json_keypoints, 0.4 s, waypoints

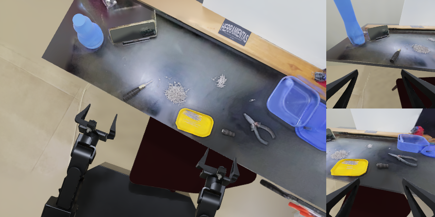R 438 -236 60, 93 0 -38, 0 -100 1, 99. L 451 215 65, 94 -3 -34, -4 -100 -2, 99. Camera 454 -13 1474, 6 2 -100, 32 -95 0
{"right": {"points": [326.8, -235.5, 105.6, 437.9, -176.6, 59.6, 437.8, -295.5, 60.6]}, "left": {"points": [338.4, 219.1, 105.6, 448.7, 155.6, 63.6, 453.5, 274.8, 65.6]}}

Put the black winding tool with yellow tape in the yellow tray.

{"left": {"points": [358.9, 215.7, 120.9, 458.5, 147.4, 68.2, 474.5, 254.9, 71.3]}}
